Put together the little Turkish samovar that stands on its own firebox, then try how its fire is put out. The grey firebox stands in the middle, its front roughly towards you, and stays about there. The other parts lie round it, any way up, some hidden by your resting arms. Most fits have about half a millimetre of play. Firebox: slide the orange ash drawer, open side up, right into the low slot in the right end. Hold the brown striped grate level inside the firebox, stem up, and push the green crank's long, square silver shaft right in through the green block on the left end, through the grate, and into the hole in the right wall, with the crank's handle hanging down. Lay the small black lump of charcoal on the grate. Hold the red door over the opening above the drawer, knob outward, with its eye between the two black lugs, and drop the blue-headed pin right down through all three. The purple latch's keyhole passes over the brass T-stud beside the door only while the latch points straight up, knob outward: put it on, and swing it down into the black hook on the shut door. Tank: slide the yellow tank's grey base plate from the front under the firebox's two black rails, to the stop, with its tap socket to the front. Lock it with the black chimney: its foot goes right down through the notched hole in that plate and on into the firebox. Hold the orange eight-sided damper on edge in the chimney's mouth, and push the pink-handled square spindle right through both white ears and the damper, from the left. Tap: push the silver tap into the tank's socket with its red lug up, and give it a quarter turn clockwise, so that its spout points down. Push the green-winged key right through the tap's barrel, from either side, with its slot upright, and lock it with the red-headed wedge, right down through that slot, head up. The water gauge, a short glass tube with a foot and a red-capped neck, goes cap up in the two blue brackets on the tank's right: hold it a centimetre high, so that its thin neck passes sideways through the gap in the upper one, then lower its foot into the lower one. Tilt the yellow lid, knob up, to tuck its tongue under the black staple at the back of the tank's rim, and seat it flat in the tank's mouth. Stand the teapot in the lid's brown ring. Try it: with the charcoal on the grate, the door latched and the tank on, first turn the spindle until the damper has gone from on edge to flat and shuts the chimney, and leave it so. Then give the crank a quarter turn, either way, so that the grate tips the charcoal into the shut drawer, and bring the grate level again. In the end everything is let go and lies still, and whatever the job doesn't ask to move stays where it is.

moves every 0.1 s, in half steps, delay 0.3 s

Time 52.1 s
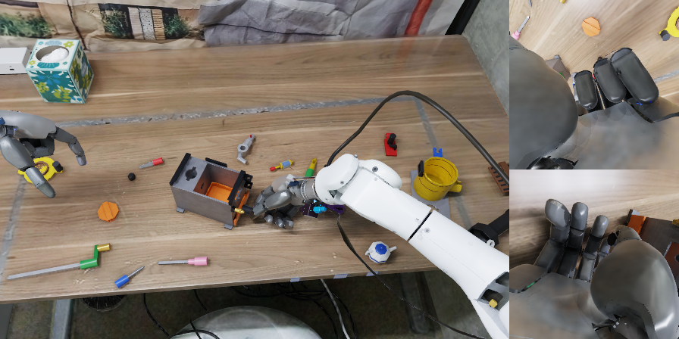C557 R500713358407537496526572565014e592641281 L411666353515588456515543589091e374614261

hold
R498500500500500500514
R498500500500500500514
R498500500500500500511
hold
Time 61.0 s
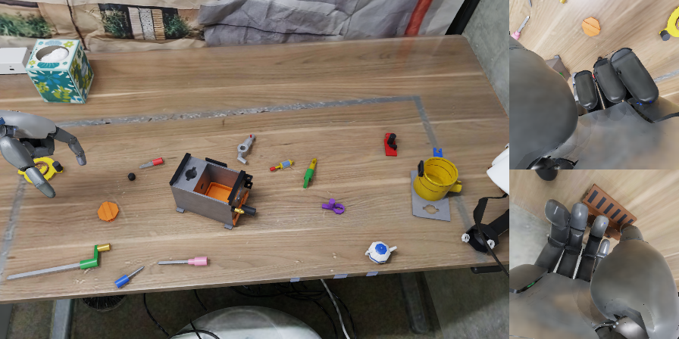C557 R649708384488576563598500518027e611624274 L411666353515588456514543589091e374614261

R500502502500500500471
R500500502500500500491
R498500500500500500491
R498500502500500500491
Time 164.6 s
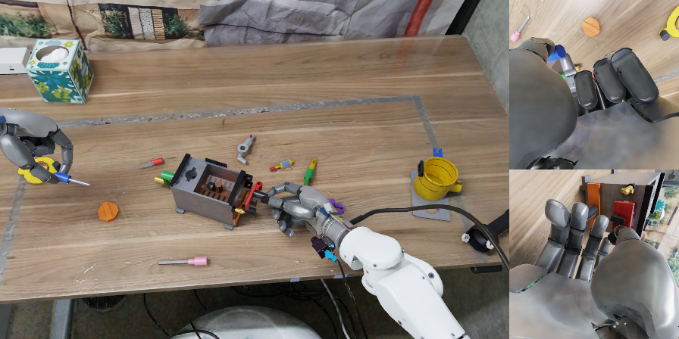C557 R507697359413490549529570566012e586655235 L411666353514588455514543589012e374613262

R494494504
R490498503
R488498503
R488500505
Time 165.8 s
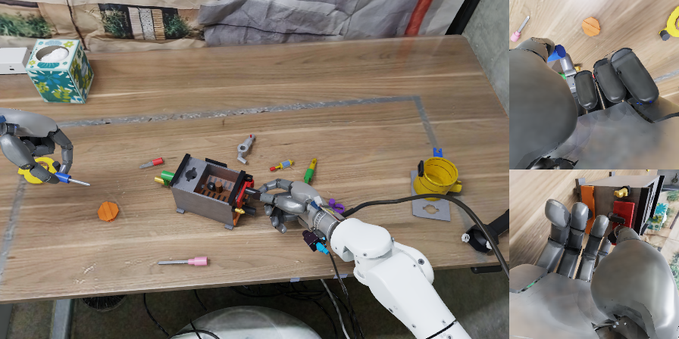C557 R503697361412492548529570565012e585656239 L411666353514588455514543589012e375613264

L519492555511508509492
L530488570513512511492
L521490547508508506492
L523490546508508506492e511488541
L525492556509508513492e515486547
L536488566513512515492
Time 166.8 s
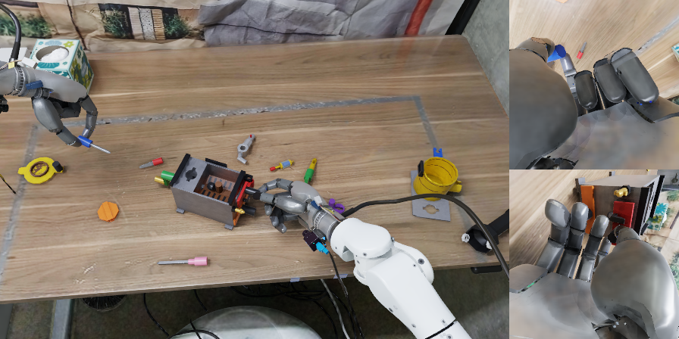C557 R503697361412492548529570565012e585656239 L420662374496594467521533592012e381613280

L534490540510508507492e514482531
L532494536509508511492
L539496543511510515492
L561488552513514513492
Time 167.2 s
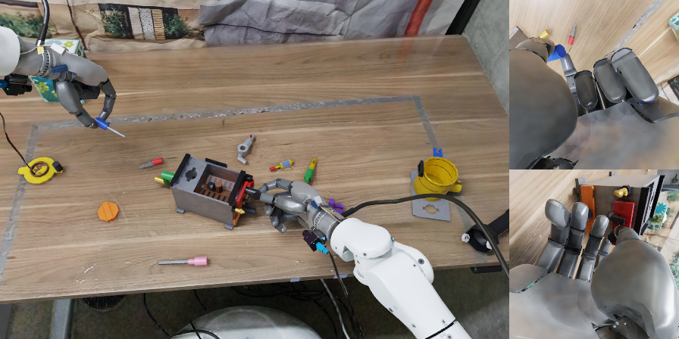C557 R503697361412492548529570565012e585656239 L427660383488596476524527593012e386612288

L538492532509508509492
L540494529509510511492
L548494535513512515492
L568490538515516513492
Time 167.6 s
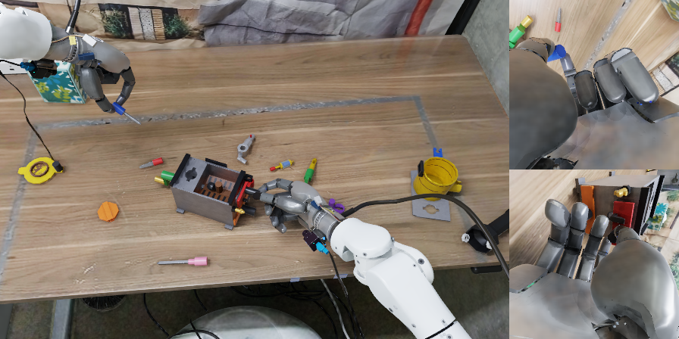C557 R503697361412492548529570565012e585656239 L435659391478596484529522593012e390611295

L566492532515514515492
L568494530515514517492
L569494524513514515492e528490528
L571496518515516515492
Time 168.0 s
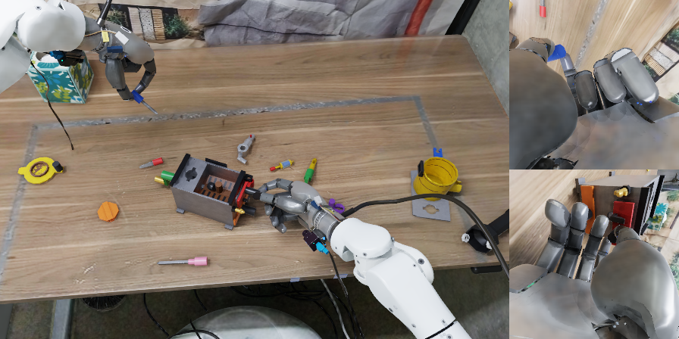C557 R503697361412492548529570565012e585656239 L442658398468594495533517593012e395610299

L571498516519516519492
L566500508513514515492
L568500500513516515492
L568500502517516517492
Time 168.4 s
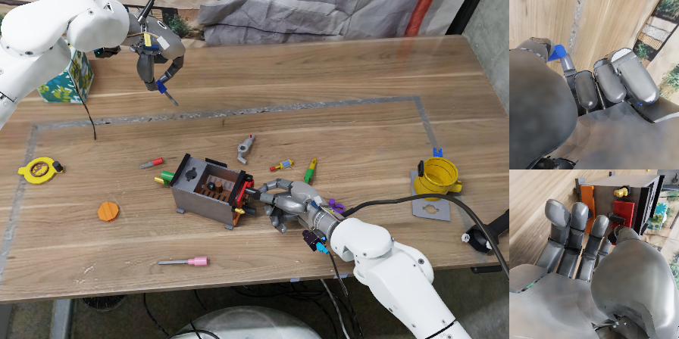C557 R503697361412492548529570565012e585656239 L455657403456590509540511591012e401609304

L566504494513514513492
L565508486513514515492
L567508482517516519492
L564510478513516515492
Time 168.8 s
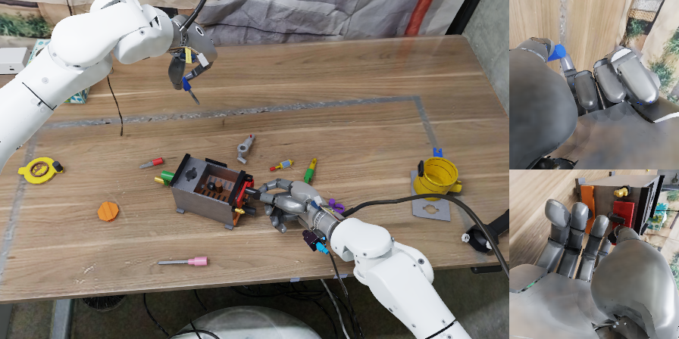C557 R503697361412492548529570565012e585656239 L469657404448582524550506586012e406611307

L558516470513516515492
L554520463517514517492
L557520461511514513492
L553524453509514513492
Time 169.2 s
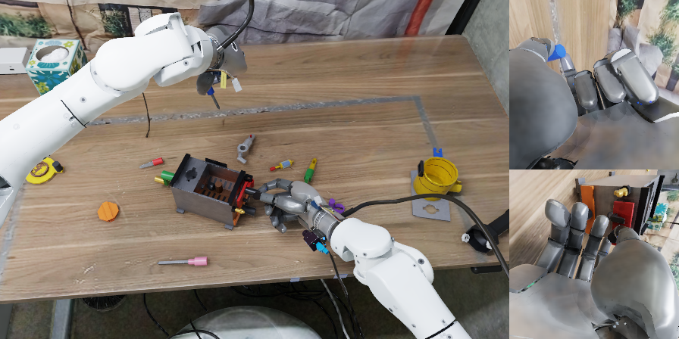C557 R503697361412492548529570565012e585656239 L479658401441571539557502582012e410613308

L545522453515514517492
L547526447513516515492
L542530439511516515492
L534528436513514515492
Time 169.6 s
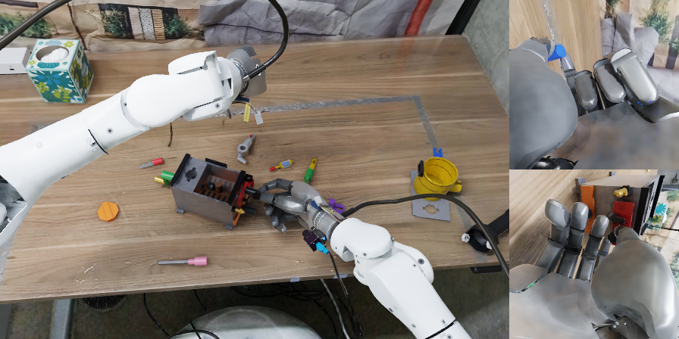C557 R503697361412492548529570565012e585656239 L488660394438559551564501577012e412617307

L536534430511514515492
L528534430509512513492
L524530435509512511492
L518528443507510508492
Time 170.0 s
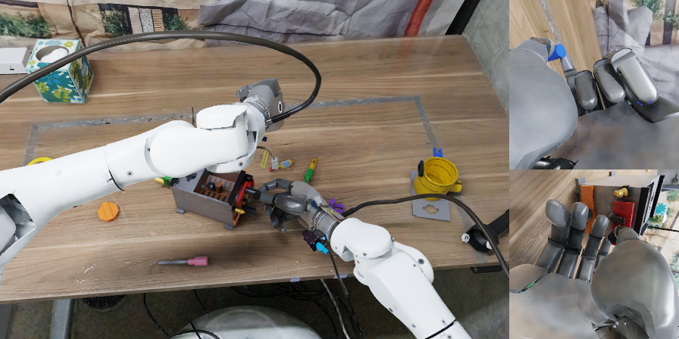C557 R503697361412492548529570565012e585656239 L494664385437548562570501571011e413621306

L511526453505508508492
L508520464504506506492
L503522476
L501522488
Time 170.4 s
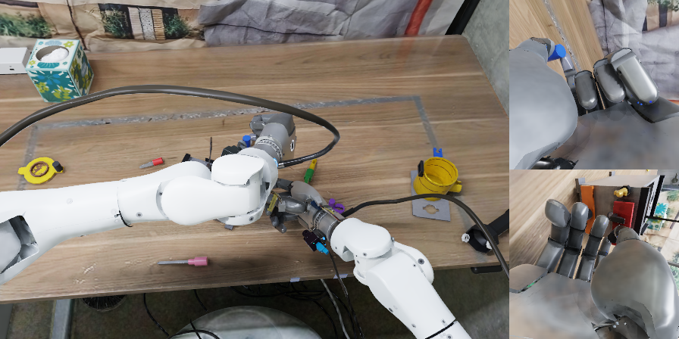C557 R503697361412492548529570565012e585656239 L498669373439538570576501565011e414626303

L501522492500500502492
L500520494
L502518494
L502518494
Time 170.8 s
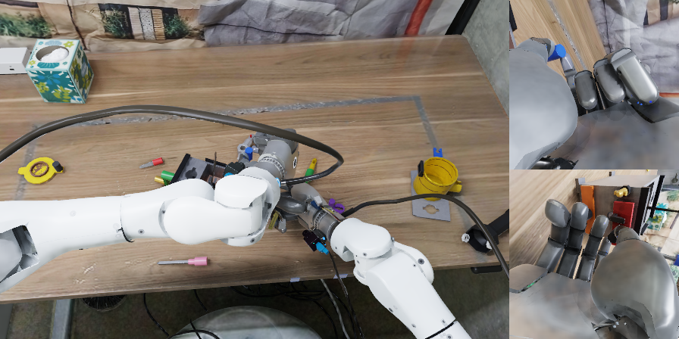C557 R503697361412492548529570565012e585656239 L498673370440536571577502564011e414628301

L502516494
L502512496
L502506498
hold
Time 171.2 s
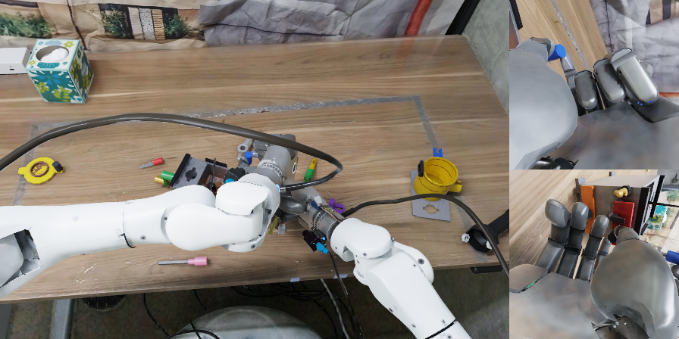C557 R503697361412492548529570565012e585656239 L498676369439536571577503564011e414630300

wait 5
R498500502
R496498504
R496498504
R498498506
R500498506
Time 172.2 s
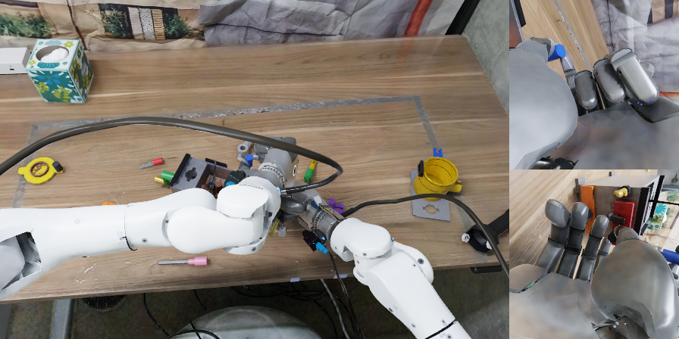C557 R503697361412492548529570565012e585656239 L499676369439536571577503564011e414630300

R500498504
hold
hold
L500502500502502500492
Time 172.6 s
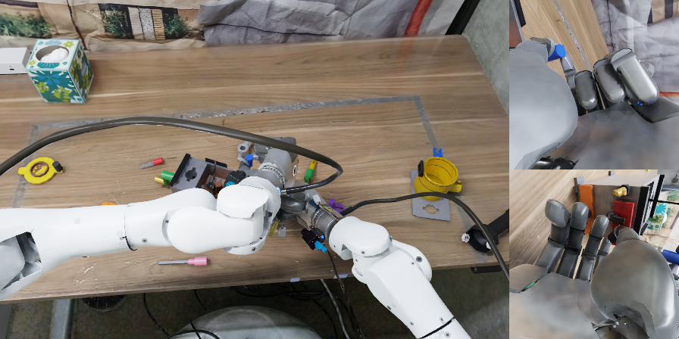C557 R503697362412492548529570565012e584656240 L499676369439536571577503564011e414630300

L498506498504502498492
L496512496
L496514496
L498512500
L498512502
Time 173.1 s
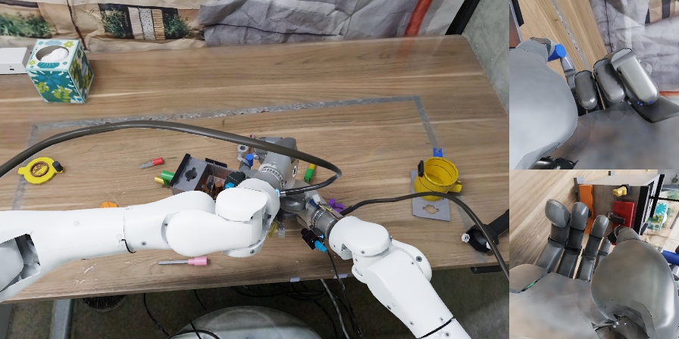C557 R503697362412492548529570565012e584656240 L499677368440535572577501564011e413631299

L496514502
L498514500
L498514500
L498514500
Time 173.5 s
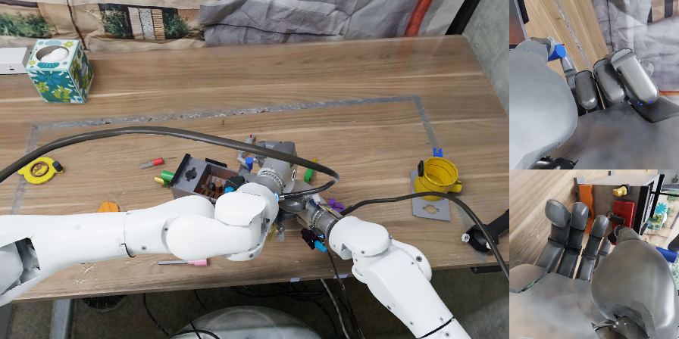C557 R503697362412492548529570565012e584656240 L499679368440535572577501563011e413632298

L498514500
L498518500e503516488
L498516500e503514490
L498514498
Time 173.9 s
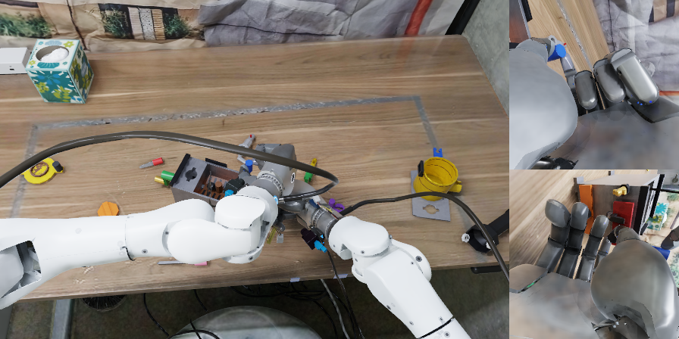C557 R502697362412492548529570565012e584656240 L499681368440535572577500564011e413633297

L498504498
L498504498
L498504498
hold
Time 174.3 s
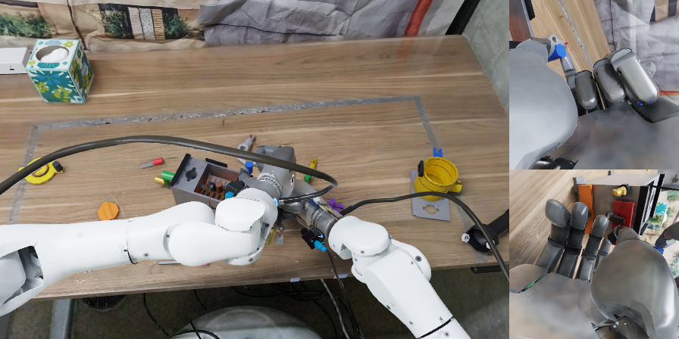C557 R502697362412492548529570565012e584656240 L499683369440535572577500563011e414634296

R502500500500500500514 L500508498
R502500500500500500505 L500514498
L500518498
R500504498 L500518498
R498506496 L500518498
R498504496 L498520498
R500504498 L498516498
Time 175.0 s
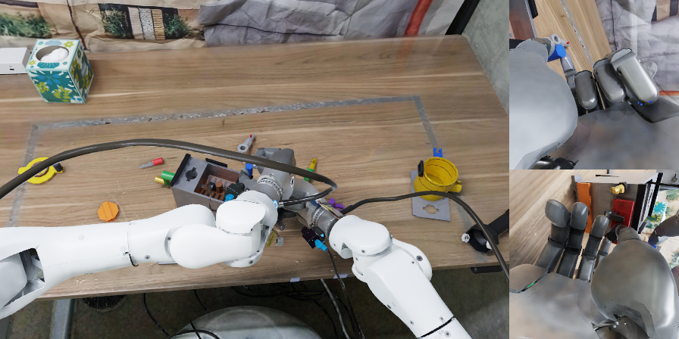C557 R503696362413492548529570565015e584656240 L499685368440535572577500564011e414635296

R500504498 L500508498
R500504498 L500506498
R500504498 L500506498
L500506498
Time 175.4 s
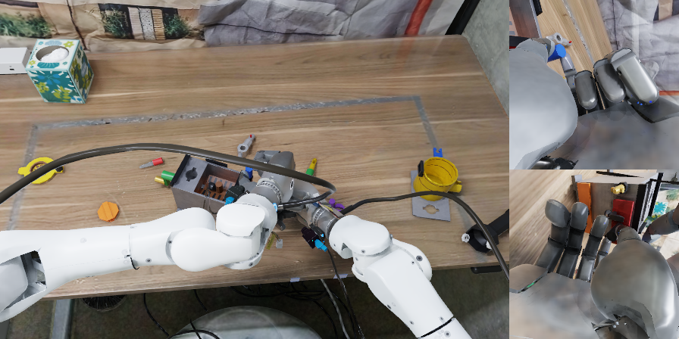C557 R503696362413492548529570565015e584656240 L499687368440535572577500563011e414636295

L500506498
L500506498
L500506498
L500504498
L500504498
L500506498
L500506498
L500504498
R498498500500500500514 L500504498
R498498500500500500514 L500504498
R500498500500500500507 L500504498
L500504498
L500504498
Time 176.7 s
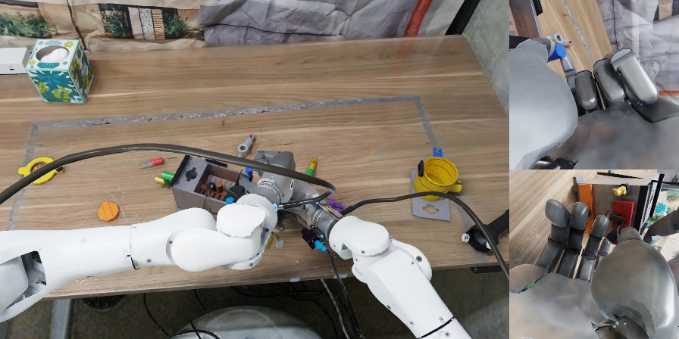C557 R502697362412492548529570565024e584656240 L499687368440535572577500564011e414636295

L500504498
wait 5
L500502500502502498492
hold
hold
hold
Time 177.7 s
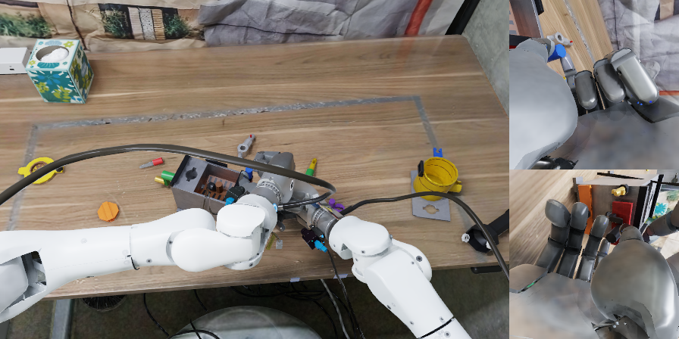C557 R502696362412492548529570565024e584656240 L499688368441535573577500563011e414636295

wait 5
L500490500
L500482500
L502476502
L502472504
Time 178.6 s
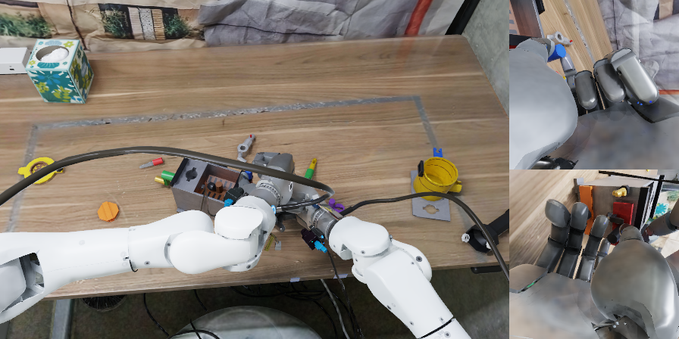C557 R502697361412492548529570565024e584656240 L498687368441535573578499563011e413636295

L502468506
L501466508
L501466508
L501466508
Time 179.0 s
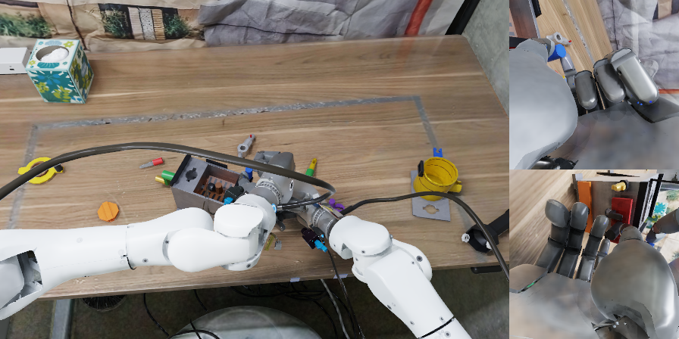C557 R503696362412492548529570565024e584656240 L498684367441535573578500563011e413635295

L501466508
L501466508
L501474508e500502498
L499482508e500504496
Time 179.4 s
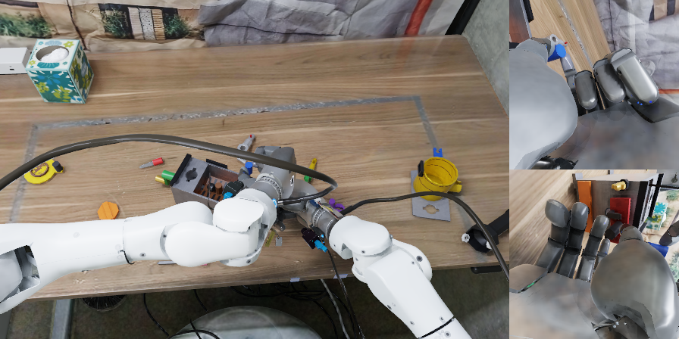C557 R503696362412492548529570565024e584656240 L499680367441535573578501563011e413634296

L499490508
L501490508
L499490508
L499490508
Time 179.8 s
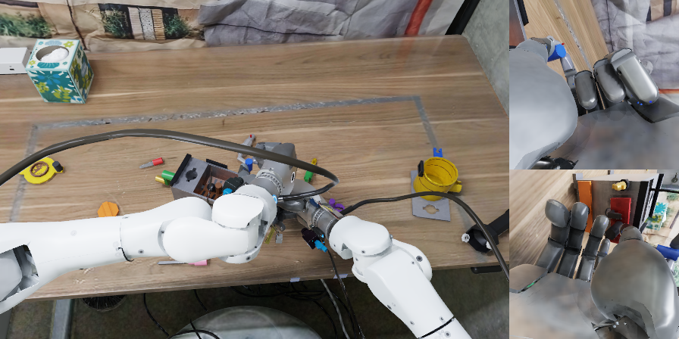C557 R503696362412492548529570565024e584656240 L499678367441535573578501562011e412634296

L500492506
L500496504
L500496504
hold
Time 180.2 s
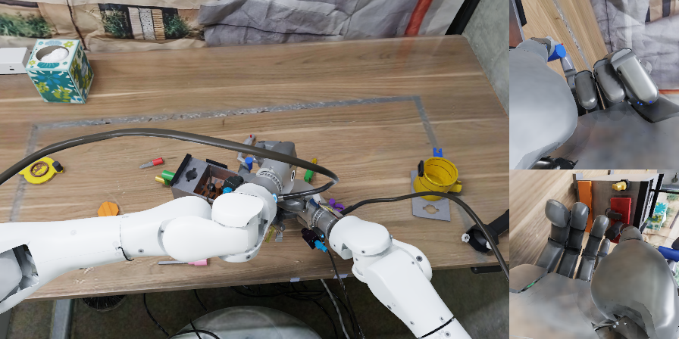C557 R503696362412492548529570565024e584656240 L499678368441535573578500563011e412633296

hold
hold
hold
L500498496500506500492
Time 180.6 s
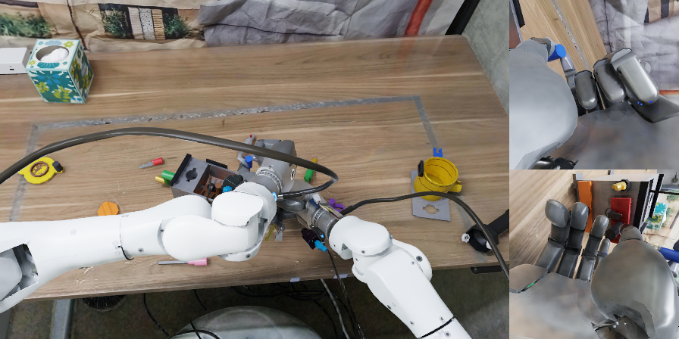C557 R503696362412492548529570565024e584656240 L498677368441535573578500563011e412633297

L501494492498510502492
L496496494498506502492
hold
hold
hold
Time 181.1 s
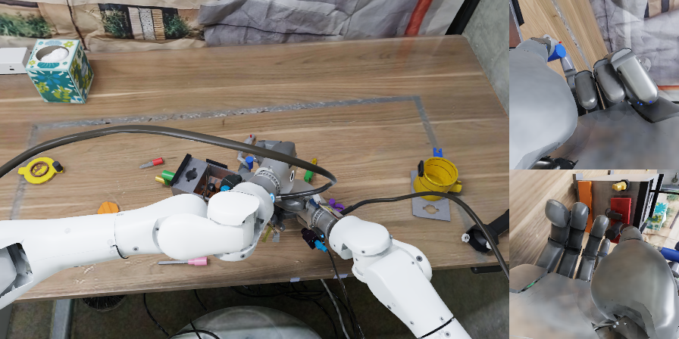C557 R503696362412492548529570565024e584656240 L499676367444535575580500559011e411632297

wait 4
L500506500
L500512500
L498518500
L498522496
L498520496
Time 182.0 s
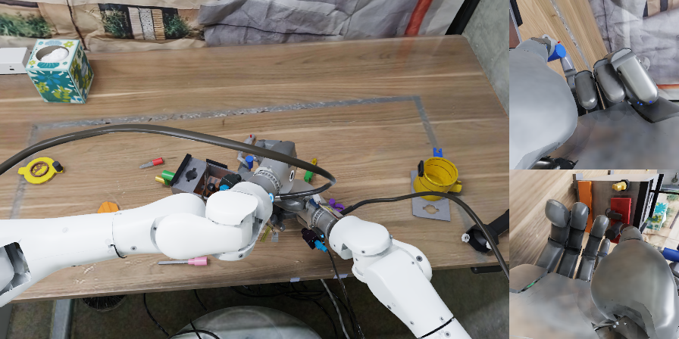C557 R503696362412492548529570565024e584656240 L499676368444535575580500559011e410632296

L498520498
L498520498
L498522498
L498522498
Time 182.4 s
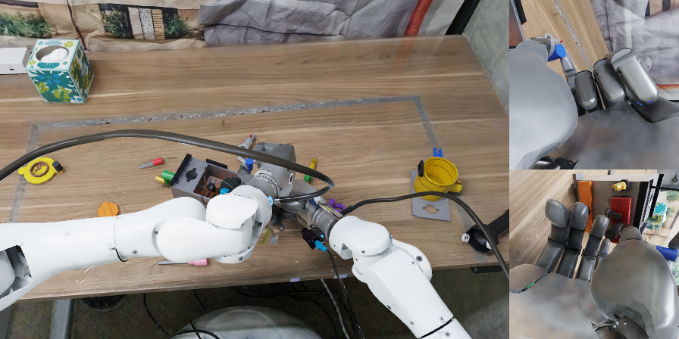C557 R503696362412492548529570565024e584656240 L499679367445535575581500559011e410633296

L500520498500500498492
L500520498e501516486
L498520498
L498518498
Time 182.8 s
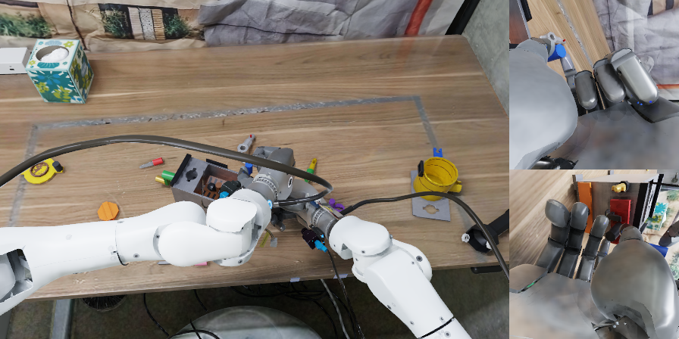C557 R503696362412492548529570565025e584656240 L499682368445535576581499559011e411634294

L500520498
L500524498
L498522496
L498516494
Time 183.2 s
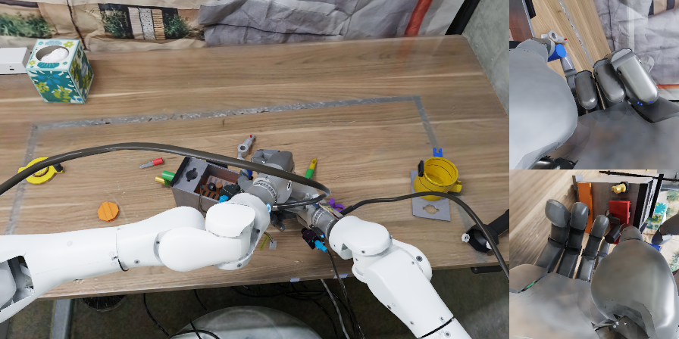C557 R503696362412492548529570565025e584656240 L499684368445535576581498559011e411636293

L498508494
L498508496
L498508496
L498508494
